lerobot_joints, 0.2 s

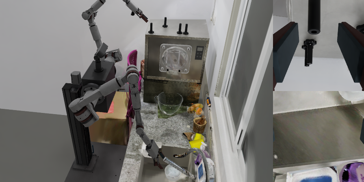R joints 30 104 -87 -113 5 23 16, 563 -370 264, 50 2 -87, 9 99 8, 77. L joints 70 -78 -98 -70 23 -87 -11, 335 401 968, 70 14 -70, -20 98 0, 39. Torso joints 601. Base. Head 3 41. Camera 571 -1527 1631, -13 81 -56, 99 16 0
{"right_j1.pos": 30.0, "right_j2.pos": 103.7, "right_j3.pos": -86.6, "right_j4.pos": -112.7, "right_j5.pos": 5.1, "right_j6.pos": 22.9, "right_j7.pos": 15.6, "right_grip.pos": 98, "left_j1.pos": 70.1, "left_j2.pos": -77.7, "left_j3.pos": -97.5, "left_j4.pos": -70.2, "left_j5.pos": 22.6, "left_j6.pos": -86.6, "left_j7.pos": -11.3, "left_grip.pos": 49, "t1.pos": 601.1, "forward.pos": 0.0, "left.pos": 0.0, "turn_left.pos": 0.0, "pan.pos": 2.8, "tilt.pos": 41.3}

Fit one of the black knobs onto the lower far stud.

{"right_j1.pos": 36.4, "right_j2.pos": 107.6, "right_j3.pos": -83.1, "right_j4.pos": -112.8, "right_j5.pos": 12.1, "right_j6.pos": 17.0, "right_j7.pos": 13.3, "right_grip.pos": 100, "left_j1.pos": 70.1, "left_j2.pos": -77.7, "left_j3.pos": -97.5, "left_j4.pos": -70.2, "left_j5.pos": 22.6, "left_j6.pos": -86.6, "left_j7.pos": -11.3, "left_grip.pos": 51, "t1.pos": 601.1, "forward.pos": 0.0, "left.pos": 0.0, "turn_left.pos": 0.0, "pan.pos": 2.7, "tilt.pos": 41.2}
